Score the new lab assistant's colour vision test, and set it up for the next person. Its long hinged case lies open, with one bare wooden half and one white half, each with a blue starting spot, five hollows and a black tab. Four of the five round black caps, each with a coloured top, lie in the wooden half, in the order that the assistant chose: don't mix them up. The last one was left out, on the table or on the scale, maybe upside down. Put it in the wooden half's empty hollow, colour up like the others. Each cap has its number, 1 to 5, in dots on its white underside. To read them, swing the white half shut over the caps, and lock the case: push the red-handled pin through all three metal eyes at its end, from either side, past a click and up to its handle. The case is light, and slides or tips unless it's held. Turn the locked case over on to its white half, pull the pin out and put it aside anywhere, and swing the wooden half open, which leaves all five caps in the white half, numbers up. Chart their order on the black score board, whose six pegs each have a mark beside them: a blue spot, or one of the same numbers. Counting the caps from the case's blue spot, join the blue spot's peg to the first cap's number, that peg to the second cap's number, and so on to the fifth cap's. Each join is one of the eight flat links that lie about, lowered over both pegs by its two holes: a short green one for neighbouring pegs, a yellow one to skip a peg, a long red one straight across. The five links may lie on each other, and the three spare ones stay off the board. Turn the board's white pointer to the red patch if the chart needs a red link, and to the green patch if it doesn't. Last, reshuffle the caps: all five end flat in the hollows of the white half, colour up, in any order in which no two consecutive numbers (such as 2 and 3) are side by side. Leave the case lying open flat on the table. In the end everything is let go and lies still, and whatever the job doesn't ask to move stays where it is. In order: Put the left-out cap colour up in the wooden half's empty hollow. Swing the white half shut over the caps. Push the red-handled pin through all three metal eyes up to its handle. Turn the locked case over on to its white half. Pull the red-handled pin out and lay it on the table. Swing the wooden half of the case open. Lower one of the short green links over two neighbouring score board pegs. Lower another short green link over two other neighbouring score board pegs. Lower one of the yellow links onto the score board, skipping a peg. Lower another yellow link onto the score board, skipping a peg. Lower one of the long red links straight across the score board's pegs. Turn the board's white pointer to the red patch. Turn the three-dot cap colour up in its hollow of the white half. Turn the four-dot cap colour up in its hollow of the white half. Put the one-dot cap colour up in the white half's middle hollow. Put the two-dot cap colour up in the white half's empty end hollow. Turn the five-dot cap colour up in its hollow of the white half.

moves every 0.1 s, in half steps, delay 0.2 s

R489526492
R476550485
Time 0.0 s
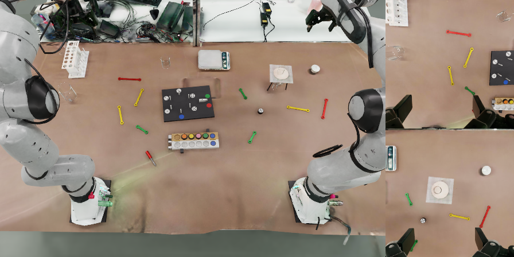C563 R635707468500599511600500502088e639658343 L387708464507600494599493508087e376658351

R466574478502498501495
R459584470502500501495
R458586460504502500495
R468556461
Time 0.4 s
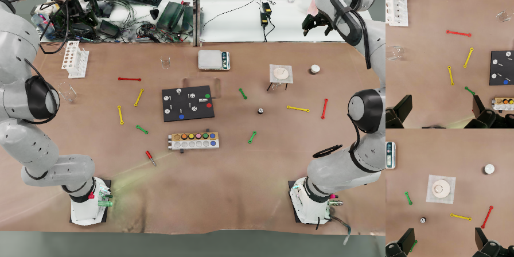C563 R633715468500600510600500504085e638658342 L387708464507600494599493508087e376658351

R470552457506502501500
R472554458506502501500
R469566457506504501500
R474550464504504500500
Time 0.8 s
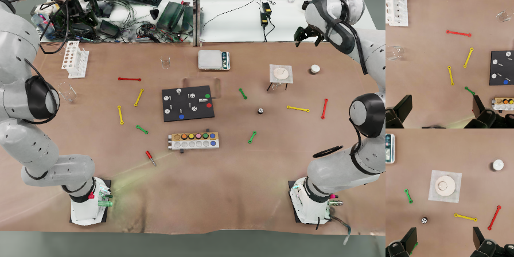C563 R628726464500600510600500505083e638657339 L387708464507600494599493508087e376658351

R470554462504504500494
R469556464504504500494
R466568462506504501494
R472550467506504501500
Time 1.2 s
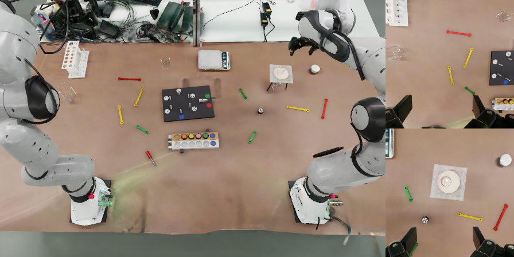C563 R624737461500600510600500505080e638657336 L387708464507600494599493508087e376658351

R471552465506504501500
R471554465506504501500
R466564462506504501500
R472546467504504500500
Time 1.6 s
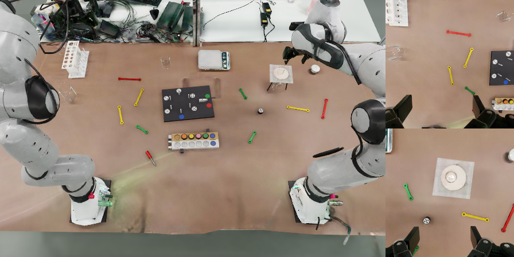C563 R620747458499599510600500505077e637656335 L387708464507600494599493508087e376658351

R471550465504504500493
R470554466506504501493
R467564465507504499493
R475548471506504501500
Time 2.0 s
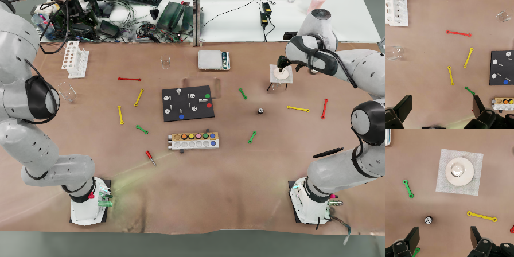C563 R616757454499599510600500505074e636656334 L387708464507600494599493508087e376658351

R473552470
R474556473
R467568472
R474554477
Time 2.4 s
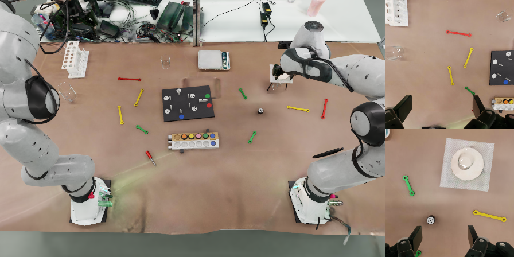C563 R612767450499599511600500505070e636656334 L387708464507600494599493508087e376658351

R470560480503502499493
R469566482503502499493
R463578481505502498493
R472564485
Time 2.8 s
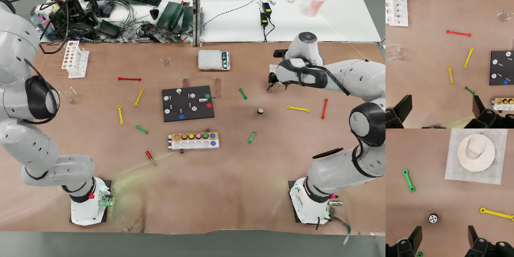C563 R609775446499599511600501505067e635657335 L387708464507600494599493508087e376658351

R470568484
R471570483
R465578480
R472560485
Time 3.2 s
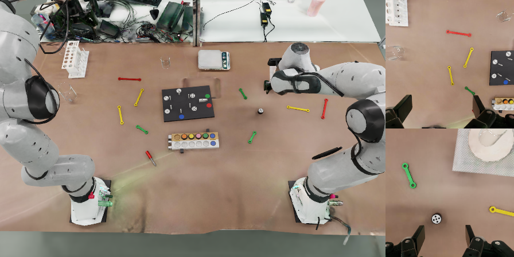C563 R604786443499599512600500505063e634657339 L387708464507600494599493508087e376658351

R472564485503502499494
R472562488503502499494
R472564488504502500494
R473560486
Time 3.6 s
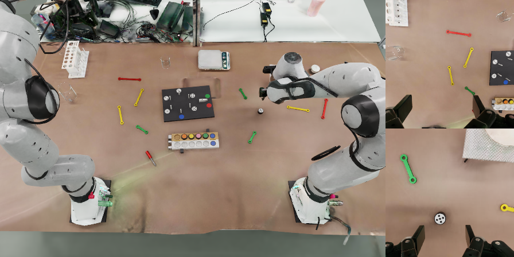C563 R601796440500599512600500505060e632659344 L387708464507600494599493508087e376658351

R478546491
R483538493
R488530498
R489528499
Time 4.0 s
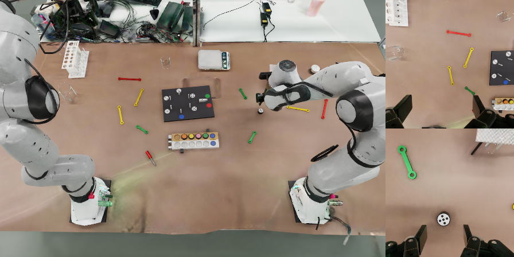C563 R598804437500599513600500505057e631661349 L387708464507600494599493508087e376658351

R489526499
R489524499
R491524500
R491522500
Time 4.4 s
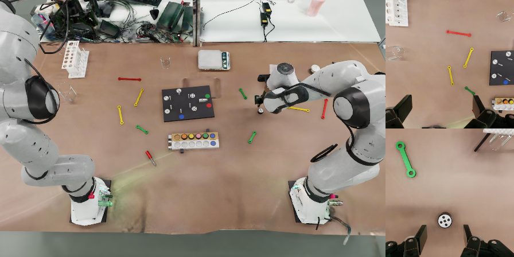C563 R597808437500599513600500505057e630662352 L387708464507600494599493508087e376658351

R493520501
R495514502
R495510502
R496506503
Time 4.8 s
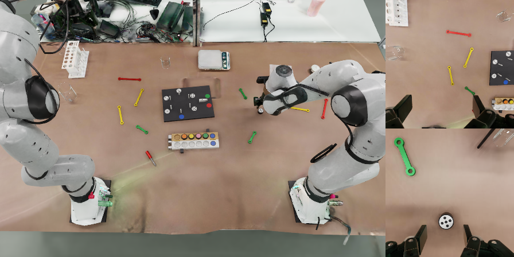C563 R597811437500599513600500505057e629663355 L387708464507600494599493508087e376658351

R496502503
R496502503
R496502503
R496502500
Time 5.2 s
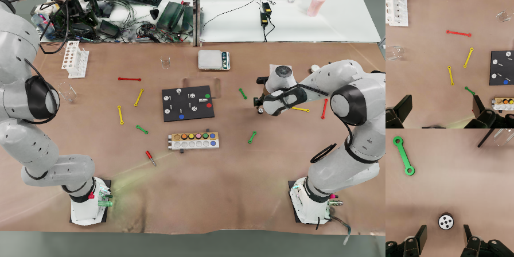C563 R597811437500599513600500505057e629663355 L387708464507600494599493508087e376658351

R498502499
hold
hold
hold
